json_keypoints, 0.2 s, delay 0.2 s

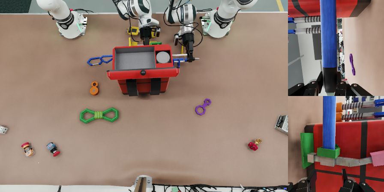R 268 28 111, 96 7 -28, 28 2 96, 54. L 286 299 106, 100 4 -3, -3 6 -100, 29. Camera 863 31 1039, -33 -2 -94, -1 100 -2
{"right": {"points": [153.7, 19.4, 145.0, 258.0, 26.9, 75.6, 278.8, 28.8, 146.1]}, "left": {"points": [165.7, 294.6, 109.4, 284.8, 300.5, 81.1, 286.4, 297.7, 129.9]}}

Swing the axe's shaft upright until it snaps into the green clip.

{"right": {"points": [153.6, 19.5, 144.9, 258.0, 26.9, 75.5, 278.8, 28.8, 146.2]}, "left": {"points": [167.0, 294.9, 114.7, 286.6, 302.6, 102.9, 287.0, 301.2, 123.0]}}
